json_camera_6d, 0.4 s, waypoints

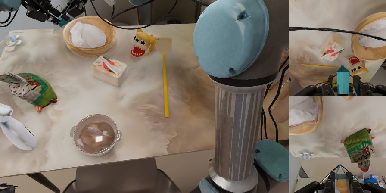R -282 -292 726, -76 47 45, 16 81 -57, 25. L -315 -284 729, 64 35 69, -16 -81 56, 42. Camera 748, 8 -58 -81
{"right": {"position": [-0.282, -0.292, 0.726], "rotation": [0.629, 0.360, 0.689, 0.162, 0.806, -0.569], "gripper": 0.025}, "left": {"position": [-0.315, -0.284, 0.729], "rotation": [-0.751, 0.469, 0.464, -0.162, -0.813, 0.560], "gripper": 0.042}}

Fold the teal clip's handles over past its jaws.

{"right": {"position": [-0.282, -0.292, 0.726], "rotation": [0.629, 0.359, 0.690, 0.162, 0.807, -0.568], "gripper": 0.000}, "left": {"position": [-0.300, -0.272, 0.752], "rotation": [-0.752, 0.470, 0.463, -0.162, -0.812, 0.561], "gripper": 0.042}}
